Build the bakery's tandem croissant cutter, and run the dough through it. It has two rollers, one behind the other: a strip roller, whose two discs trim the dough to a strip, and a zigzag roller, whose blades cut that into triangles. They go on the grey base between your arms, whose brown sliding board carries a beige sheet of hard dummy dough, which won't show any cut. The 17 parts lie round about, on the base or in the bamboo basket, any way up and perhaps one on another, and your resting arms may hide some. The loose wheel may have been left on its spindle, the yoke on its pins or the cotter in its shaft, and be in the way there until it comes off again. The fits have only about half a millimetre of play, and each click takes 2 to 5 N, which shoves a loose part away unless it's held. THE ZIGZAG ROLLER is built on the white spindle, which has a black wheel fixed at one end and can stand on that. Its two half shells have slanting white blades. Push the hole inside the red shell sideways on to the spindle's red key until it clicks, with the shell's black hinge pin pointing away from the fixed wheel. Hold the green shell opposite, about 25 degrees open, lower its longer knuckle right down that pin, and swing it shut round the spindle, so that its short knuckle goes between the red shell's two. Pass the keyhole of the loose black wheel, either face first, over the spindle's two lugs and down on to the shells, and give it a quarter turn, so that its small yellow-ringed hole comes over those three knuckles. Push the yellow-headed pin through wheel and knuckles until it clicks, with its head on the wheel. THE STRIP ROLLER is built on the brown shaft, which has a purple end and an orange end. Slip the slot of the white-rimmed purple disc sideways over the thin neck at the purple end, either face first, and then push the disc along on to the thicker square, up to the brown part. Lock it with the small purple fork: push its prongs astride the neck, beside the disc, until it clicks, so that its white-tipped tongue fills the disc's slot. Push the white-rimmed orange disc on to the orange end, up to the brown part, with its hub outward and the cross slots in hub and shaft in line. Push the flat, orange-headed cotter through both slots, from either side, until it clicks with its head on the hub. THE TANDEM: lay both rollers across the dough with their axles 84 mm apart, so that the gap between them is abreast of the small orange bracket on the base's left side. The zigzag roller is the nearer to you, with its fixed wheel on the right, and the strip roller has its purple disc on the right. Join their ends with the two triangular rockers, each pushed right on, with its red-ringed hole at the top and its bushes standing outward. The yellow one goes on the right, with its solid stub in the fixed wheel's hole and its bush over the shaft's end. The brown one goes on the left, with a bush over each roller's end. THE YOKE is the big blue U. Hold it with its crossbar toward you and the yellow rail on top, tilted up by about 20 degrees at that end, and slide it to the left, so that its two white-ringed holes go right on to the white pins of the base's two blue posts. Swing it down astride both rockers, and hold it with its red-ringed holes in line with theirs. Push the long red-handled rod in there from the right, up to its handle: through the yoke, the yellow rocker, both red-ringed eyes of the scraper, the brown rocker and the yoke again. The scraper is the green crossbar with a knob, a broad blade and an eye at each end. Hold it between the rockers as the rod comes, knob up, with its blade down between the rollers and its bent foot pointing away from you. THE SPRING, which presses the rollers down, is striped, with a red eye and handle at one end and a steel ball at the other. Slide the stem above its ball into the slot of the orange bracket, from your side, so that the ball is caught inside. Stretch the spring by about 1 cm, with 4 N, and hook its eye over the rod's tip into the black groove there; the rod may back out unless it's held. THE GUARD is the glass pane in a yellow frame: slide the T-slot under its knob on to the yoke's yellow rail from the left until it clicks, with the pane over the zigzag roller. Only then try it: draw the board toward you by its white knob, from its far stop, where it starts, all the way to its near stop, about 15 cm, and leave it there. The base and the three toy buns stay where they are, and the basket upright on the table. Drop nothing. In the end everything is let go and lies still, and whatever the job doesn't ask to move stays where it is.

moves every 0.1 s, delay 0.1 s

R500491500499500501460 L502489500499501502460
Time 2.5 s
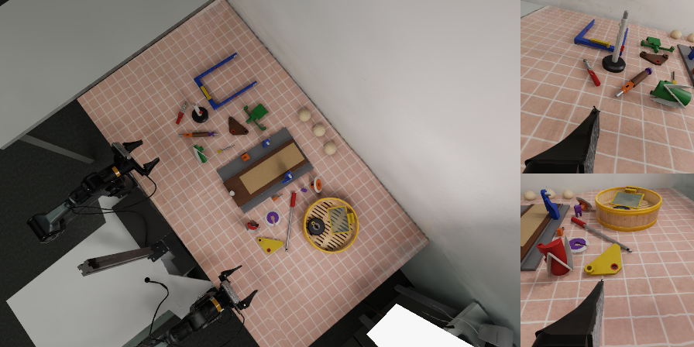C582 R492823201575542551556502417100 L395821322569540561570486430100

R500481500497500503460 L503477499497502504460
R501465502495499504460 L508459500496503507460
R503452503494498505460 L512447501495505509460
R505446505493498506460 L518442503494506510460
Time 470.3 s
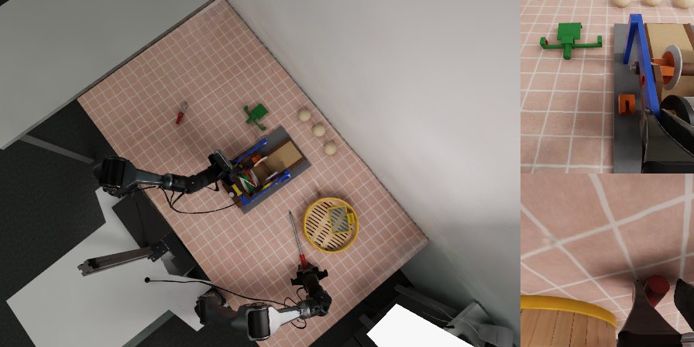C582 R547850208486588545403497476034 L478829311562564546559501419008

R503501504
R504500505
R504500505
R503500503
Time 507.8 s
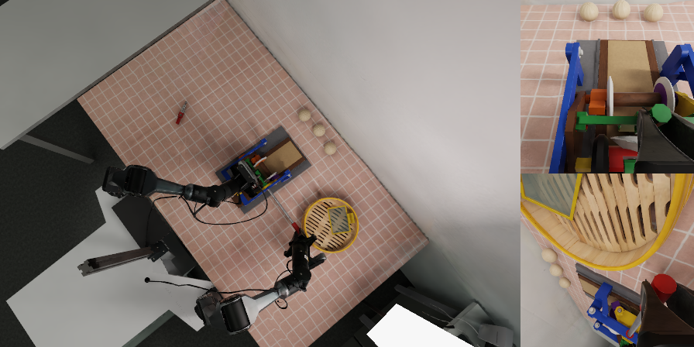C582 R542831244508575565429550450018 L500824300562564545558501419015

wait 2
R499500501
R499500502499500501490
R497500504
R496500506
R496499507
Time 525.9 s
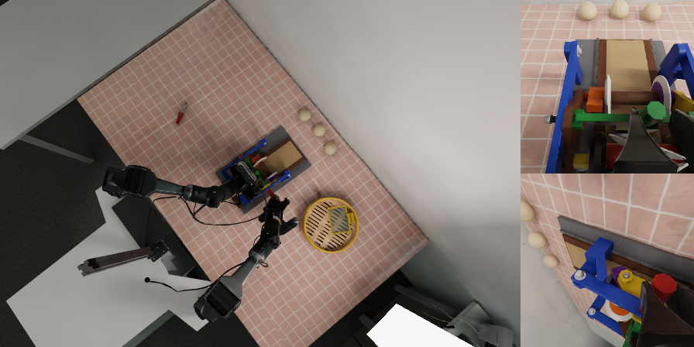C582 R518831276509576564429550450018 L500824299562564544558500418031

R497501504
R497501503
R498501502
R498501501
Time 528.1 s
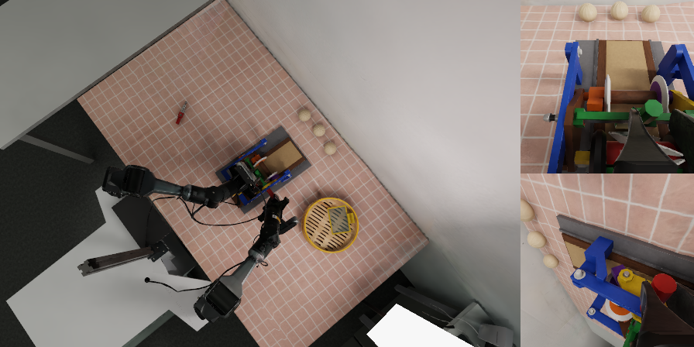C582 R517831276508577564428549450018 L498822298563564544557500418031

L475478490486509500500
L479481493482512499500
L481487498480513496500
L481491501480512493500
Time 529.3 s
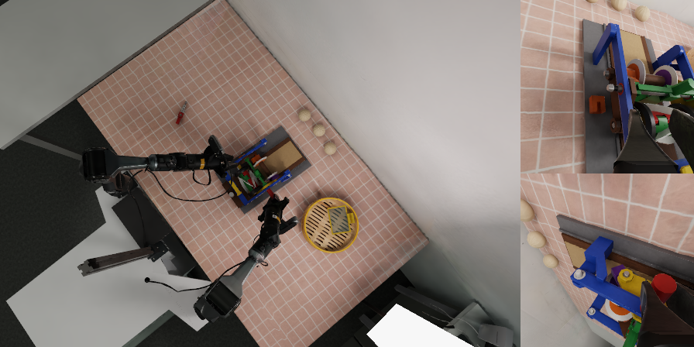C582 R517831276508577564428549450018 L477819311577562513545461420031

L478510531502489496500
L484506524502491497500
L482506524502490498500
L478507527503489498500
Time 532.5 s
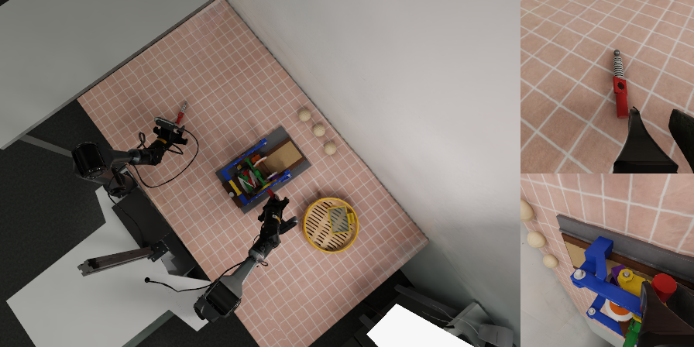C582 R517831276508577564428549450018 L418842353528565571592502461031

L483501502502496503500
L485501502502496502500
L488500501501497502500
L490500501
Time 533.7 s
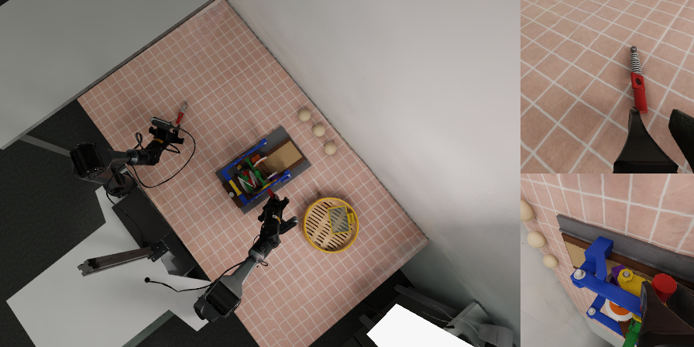C582 R517831276508577564428549450018 L413842354523565572594506465031

hold
hold
L502505506501499499500
L503509512
L504510513
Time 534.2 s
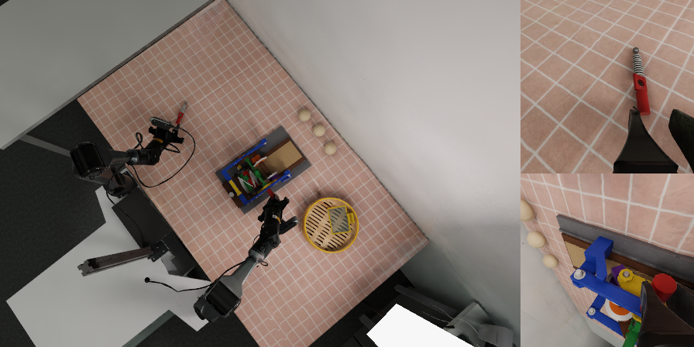C582 R517831276508577564429549450018 L412843355522564573594506466031

L507510512
L509508511
L509506510
L509505509
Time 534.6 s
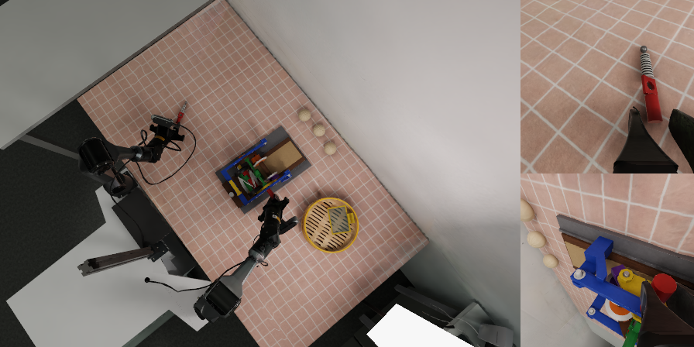C582 R517831276508577564429549450018 L412846358521565573594506467031

L508504508
L508505508
L508505508
L508504507
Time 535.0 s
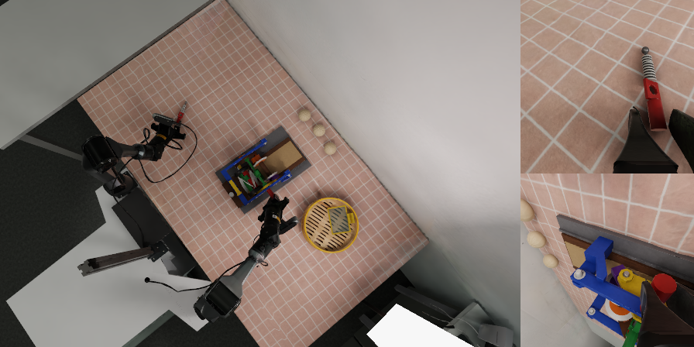C582 R517831276508577564429549450018 L413848360521565573594506467031

L507502505
L506501504
L506501503
L506501503
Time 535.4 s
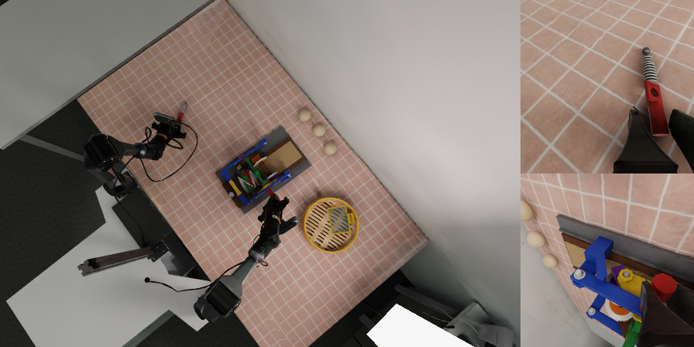C582 R517831276508577564429549450018 L413849361522565573594506467031

L506500503
L504500502
L502500501
hold
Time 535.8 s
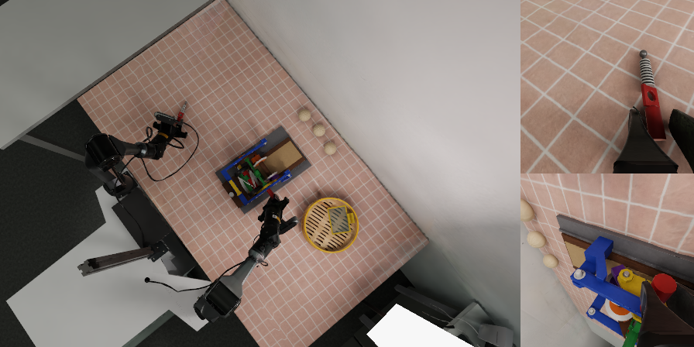C582 R517831276508577564429549450018 L414849362522564573594506466031

hold
L500500500501500500469
L500500500501500500469
L500500500501500500484
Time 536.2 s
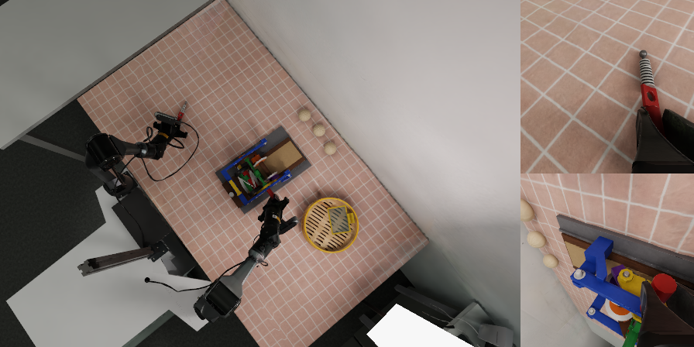C582 R517831276508577564429549450018 L415849362522564574594506467015

L500500500500500500487
L500500500500500500487
L500500499500500500487
L500494499
L499488500
L500479499
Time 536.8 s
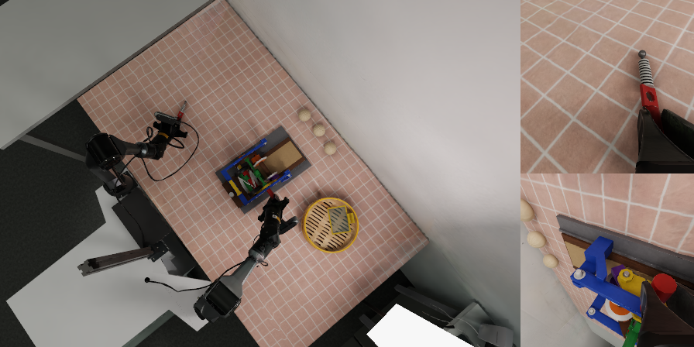C582 R517831276508577564429549450018 L414848362522563574594506467013

L500474499
L501481499
L501491498
L501497498
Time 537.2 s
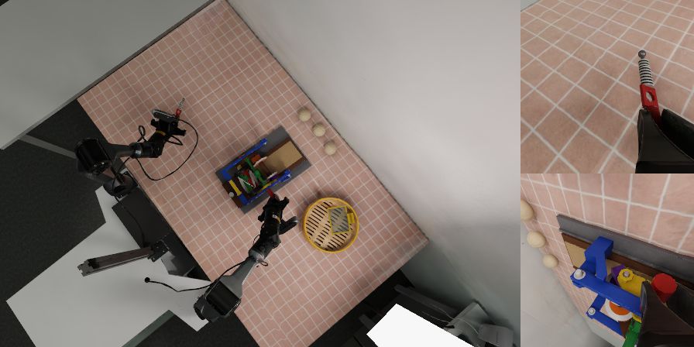C582 R517831276508577564429549450018 L414842363522563575594507467013

L502498498
L502498498
L502498498
L502498499
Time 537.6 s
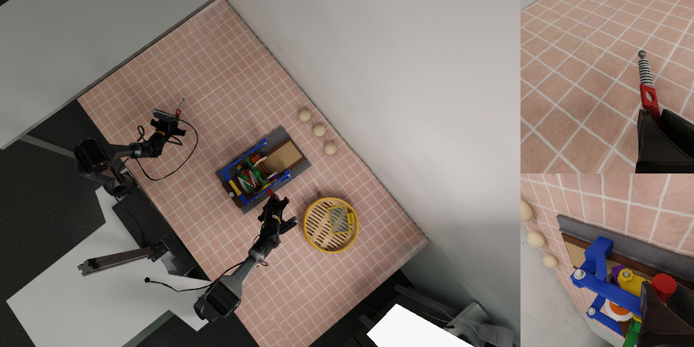C582 R517831276508577564429549450018 L414841362522563574594506467013

L501499499
hold
hold
hold
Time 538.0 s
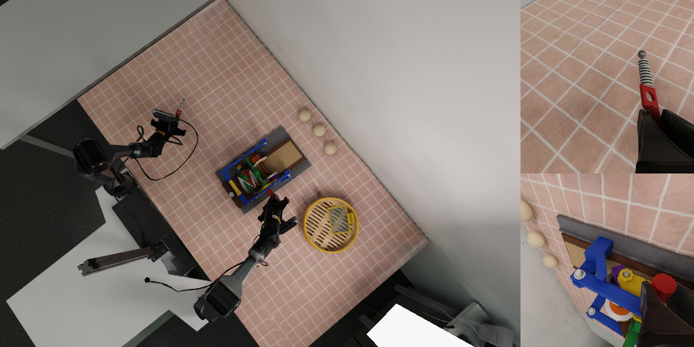C582 R517831276508577564429549450018 L415841362523563574594506467013

L505502498496498496490
L511503496493496492490
L517504494489494487490
L521504492487493484490
L524504490486493483490
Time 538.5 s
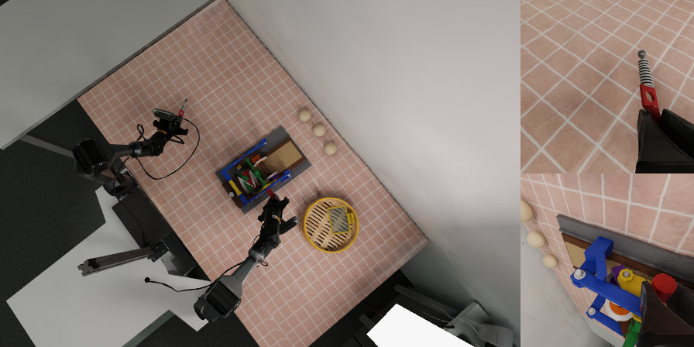C582 R517831276508577564429549450018 L418842361525567570595494471013

L525503489485492482490
L526502488485492482490
L526501487484492482490
L527500487484493483490
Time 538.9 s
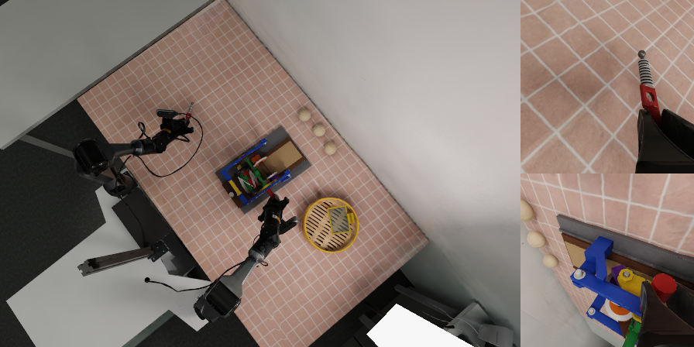C582 R517831276508577564429549450018 L426841358533571562594471482013

L528498486484493483490
L528496486483493484490
L528496485483493484490
L528494485482494484490
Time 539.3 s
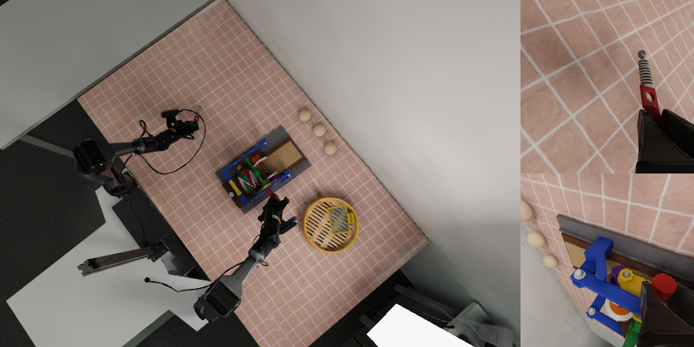C582 R517831276508577564429549450018 L435839355542573553587451497013

L528493484482494484490
L528491483482495485490
L528490482482495486490
L527489481482495486490
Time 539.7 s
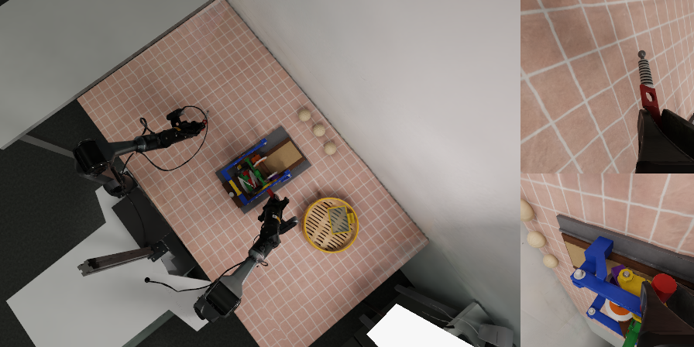C582 R517831276508577564429549450018 L444836351552574543577437514013

L527488480480495486490
L526488479479495487490
L526487479479495487490
L525487477478496489490
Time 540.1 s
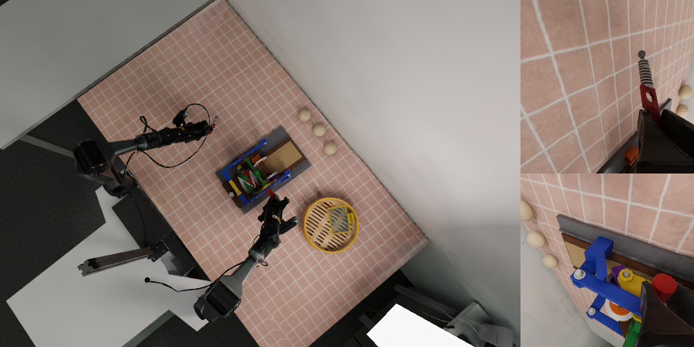C582 R517831276508577564429549450018 L453831345562572531564431534013

L524488476479497490490
L523489475478498491490
L522491474478498492490
L521492473476498493490
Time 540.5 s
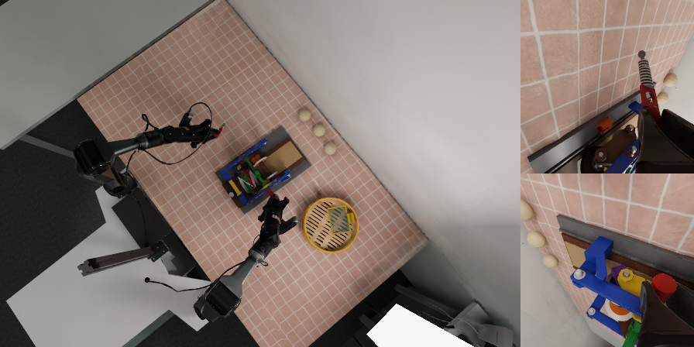C582 R517831276508577564429549450018 L460825339570569519552433552013

L519495473475498494490
L518497472475498496490
L517498472475498497490
L515500471474498498490
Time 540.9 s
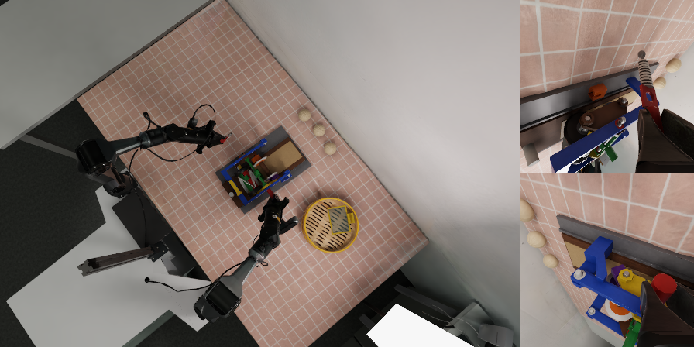C582 R517831276508577564429549450018 L467822332575566505545444569013

L513501471474499499490
L512504471474499501490
L511505471474499502490
L507506478481499502490
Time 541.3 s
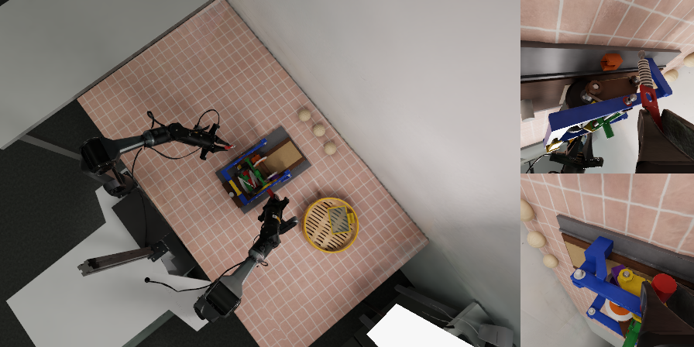C582 R517831276508577564429549450018 L471821324576564489542464583013

L505507480483500503490
L505508482485500503490
L504508483485500503490
L503510487489500503490
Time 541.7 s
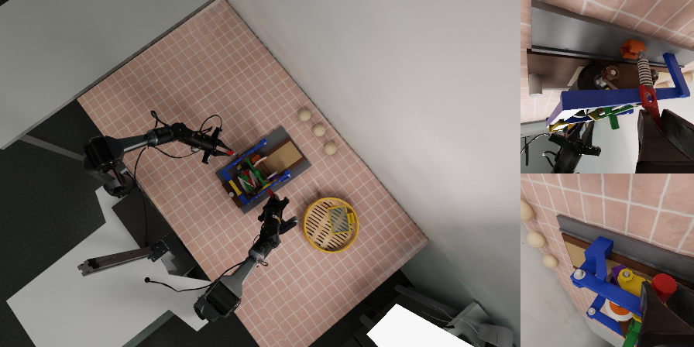C582 R517831276508577564429549450018 L473821319575563480541479589013

L503512491493501502490
L503513493495501502490
L503513494496501501490
L502513494497501501490
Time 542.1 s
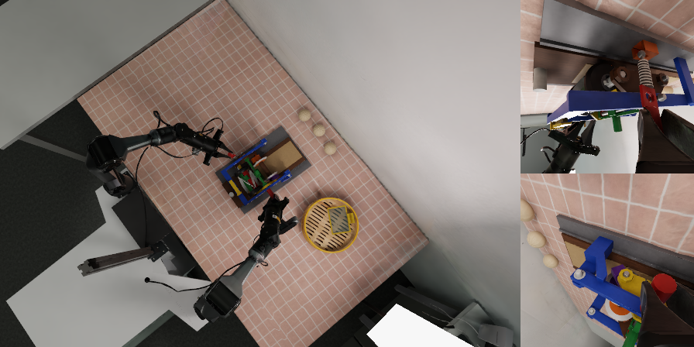C582 R517831276508577564429549450018 L473824318574562476540486590013

L502511494497502501490
L500510494497502501490
L500508495498501502490
L499507495
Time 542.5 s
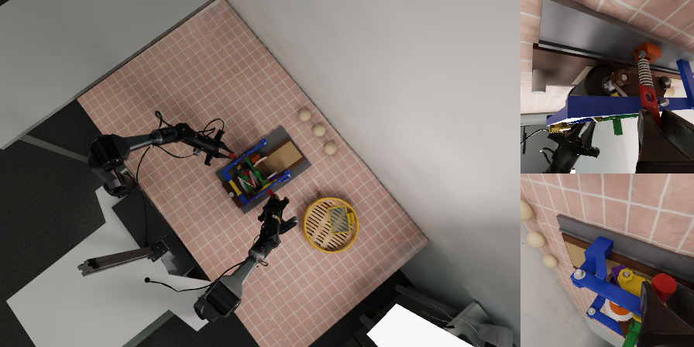C582 R517831276508577564429549450018 L474825317575562475541487590013

L499507495
L499507496
L499506496
L499504497
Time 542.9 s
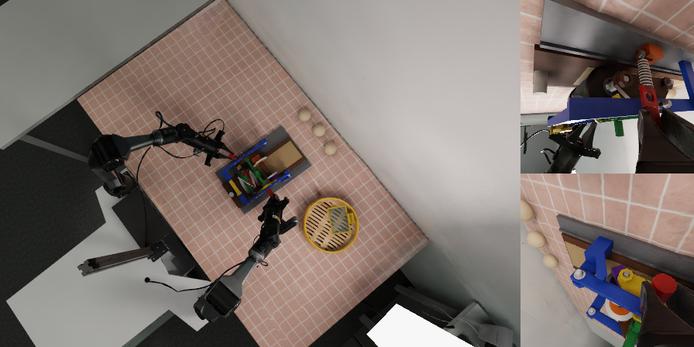C582 R517831276508577564429549450018 L474826317574562475541488590013

L499503498
L499502499
hold
hold
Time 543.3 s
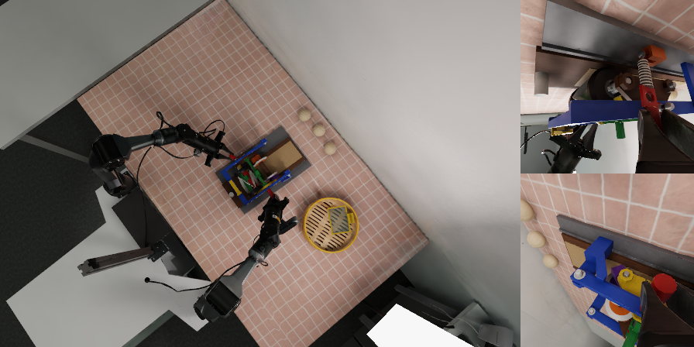C582 R517831276508577564429549450018 L474827317574562474541488590013

hold
L500502499
L500503499499501500490
L501503499
L501503499
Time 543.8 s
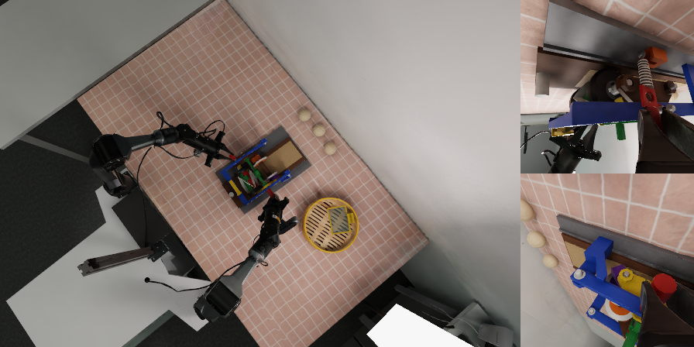C582 R517831276508577564429549450018 L474827316573563474542489590013

L503501501
L504500502
L505500503
L506500504
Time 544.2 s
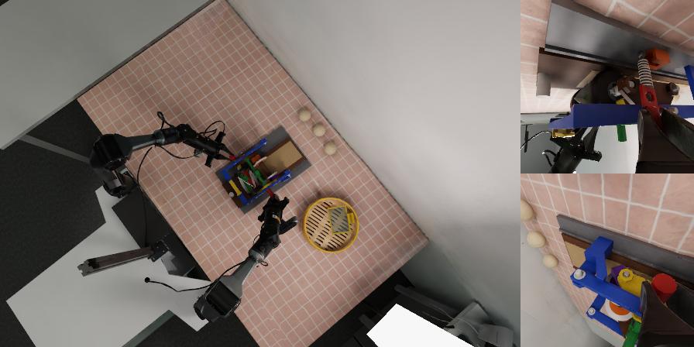C582 R517831276508577564429549450018 L474828316573562473542490590013

L507500506
L507499506
L507499507
L507499508
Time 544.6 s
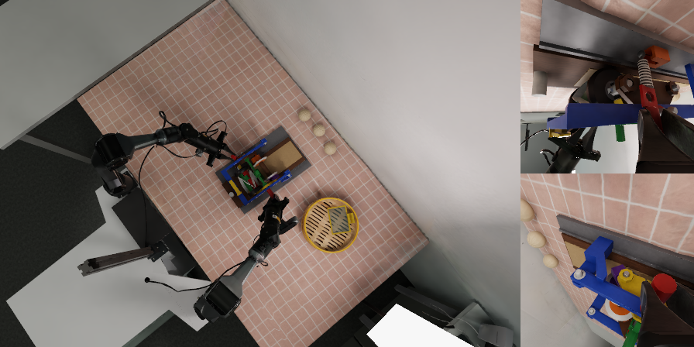C582 R517831276508577564429549450018 L476828316573562472542491590013

L508499509
L509499510
L510499511
L510500513
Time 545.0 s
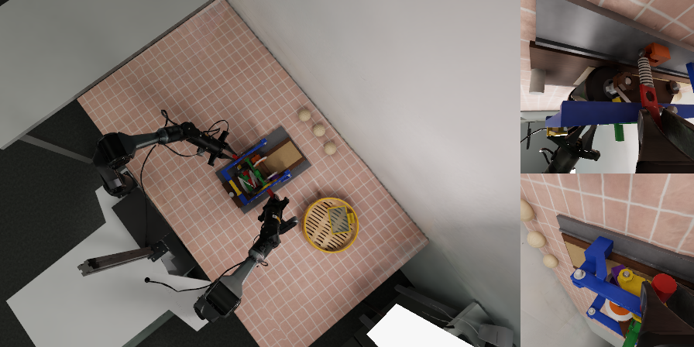C582 R517831276508577564429549450018 L477828317573562470543492590013

L508500512
L506500512503498499490
L505501511503498499490
L504501511503498499490
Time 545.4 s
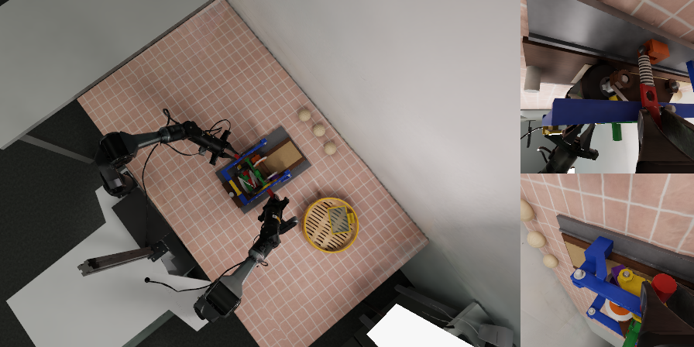C582 R517831276508577564429549450018 L479828317573562470544493590013

L504501510503498499490
L503501510503498500490
L502500508
L502500506
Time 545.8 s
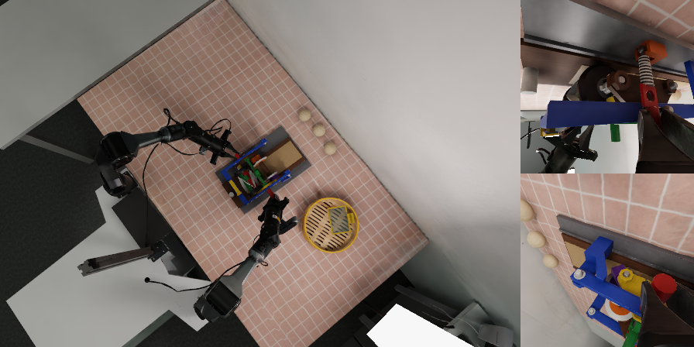C582 R517831276508577564429549450018 L479828318573562470544491590013

L501500503
hold
hold
hold
L499499502499500498490
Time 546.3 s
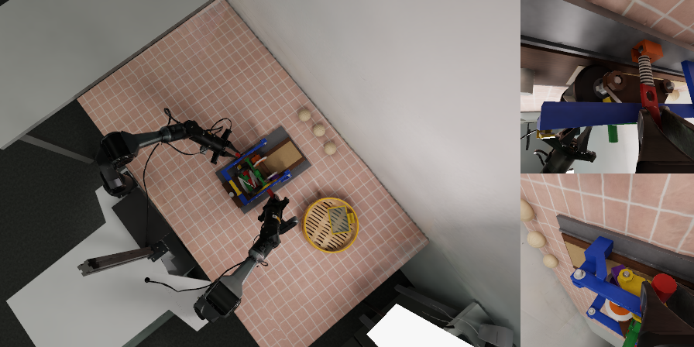C582 R517831276508577564429549450018 L480828318573562471543491590013

L498499503498499496490
L497499503497499495490
L495499503496499495490
L494500504496500493490
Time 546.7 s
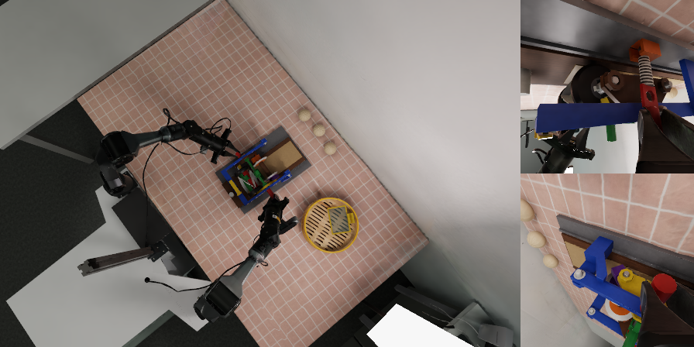C582 R517831276508577564429549450018 L480828319575559471542490590013

L494500504497500491490
L494500505497501489490
L495501506497501489490
L495501506497501489490
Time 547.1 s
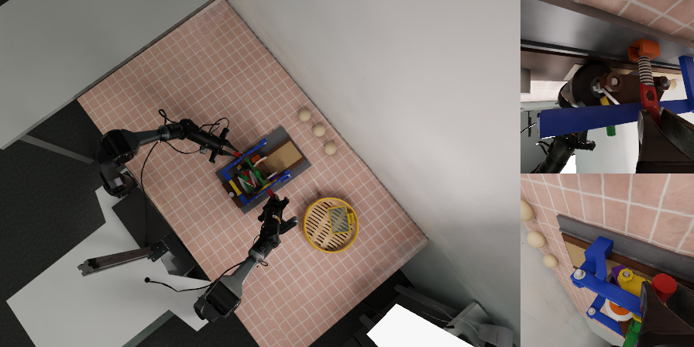C582 R517831276508577564429549450018 L479828320580552469542488590013

L494501506497501489490
L495501505498501492490
L497500504499500495490
L498500503
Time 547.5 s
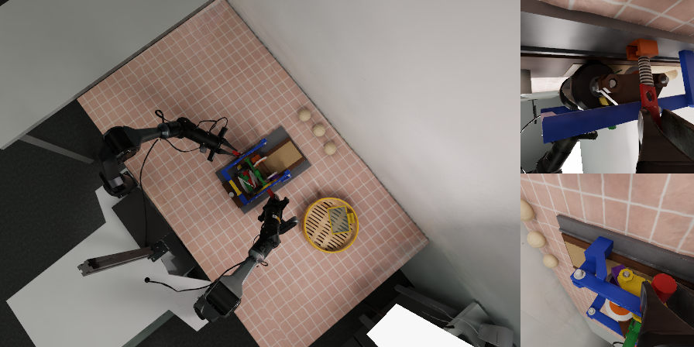C582 R517831276508577564429549450018 L478829321583543466544486589013

L499500503
L499499503
L499499503
L499500503
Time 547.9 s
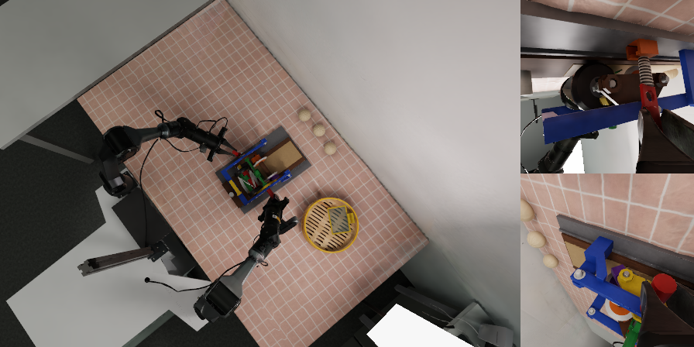C582 R517831276508577564429549450018 L477829321584543466544486589013

L499499503
L500499503
L500499503
L500499502
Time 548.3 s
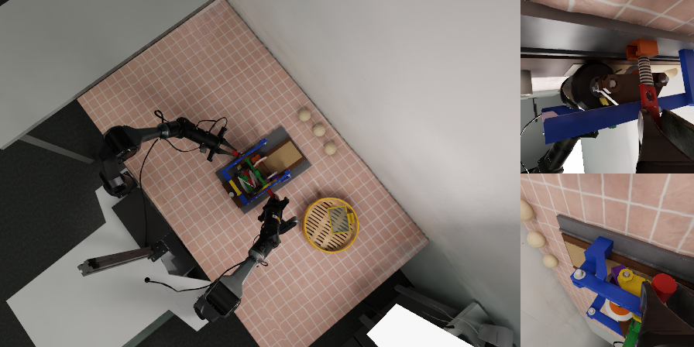C582 R517831276508577564429549450018 L477829321584542466543486589013

L500499502
L500499502
L500499502
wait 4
L501498502499499502490
L502497503498499504490
L503496503498499506490
L503494502499500507490
L503493501500501507490
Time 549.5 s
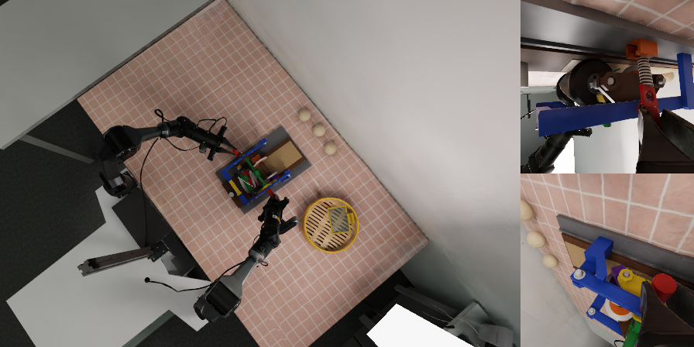C582 R517831276508577564429549450018 L478828322584543466541493591013

L503492501501502507490
L504492501502502507490
L504491501502502507490
L504491501502502506490
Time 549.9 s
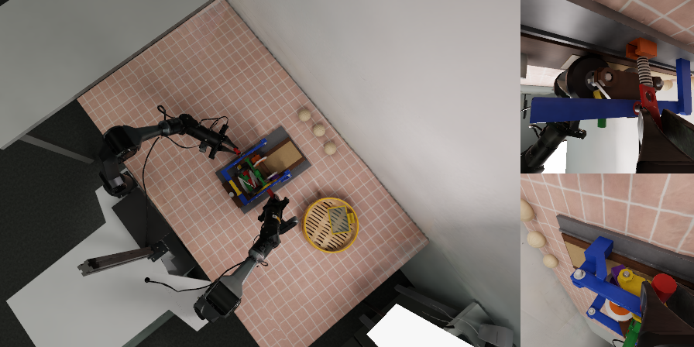C582 R517831276508577564429549450018 L479828323580548465540501592013

L504490501502503506490
L504490501502503506490
L505490502501503506490
L505491502501503506490
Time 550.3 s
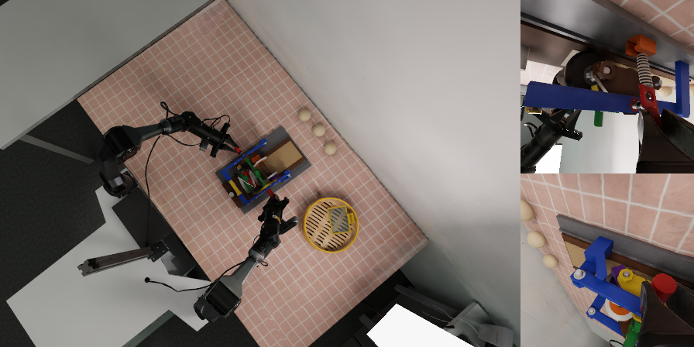C582 R517831276508577564429549450018 L480826324577553464539506592013

L505491502501503505490
L504492501502503503490
L503492500503504501490
L502493499504504500490
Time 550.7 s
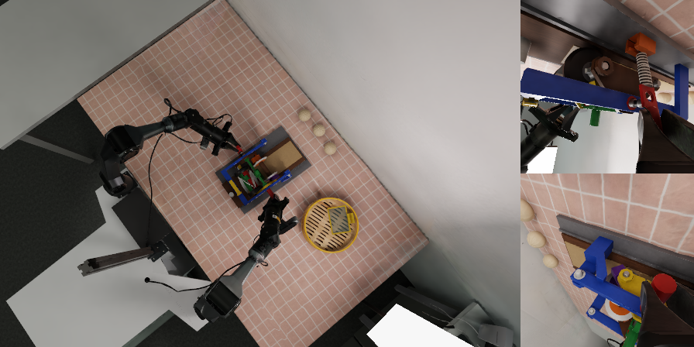C582 R517831276508577564429549450018 L481826324574556462538512592013

L501492499504504500490
L501492499504503499490
L501492499505503499490
L501494499504503499490
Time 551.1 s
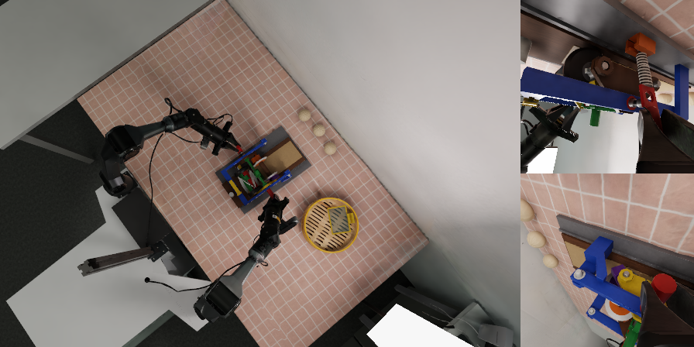C582 R517831276508577564429549450018 L481826324573557462539512591013

L501494499503502499490
L501494500
L501495500
L501496500
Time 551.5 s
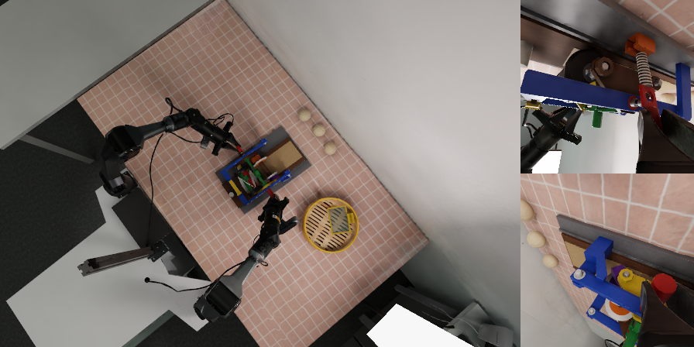C582 R517831276508577564429549450018 L481825324572558461541509591013

L501497500
L501497500
L501497500
L501498500
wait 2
L501498500
L502496500
L502496500
L503495500
L503495500
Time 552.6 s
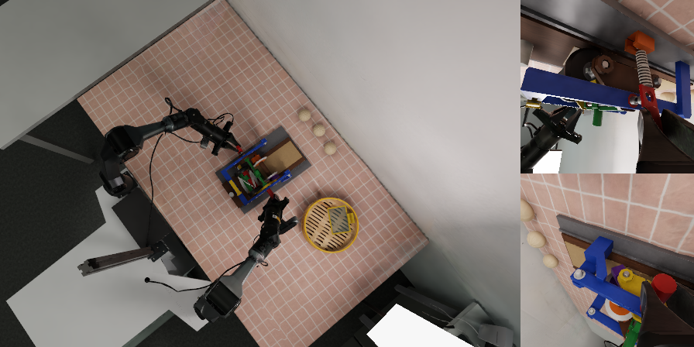C582 R517831276508577564429549450018 L481825324572558462541509591013

L503496499
L502496499
L502496499
L502496499
L502497499
L502497499
L502497499
L502497499
L502498500
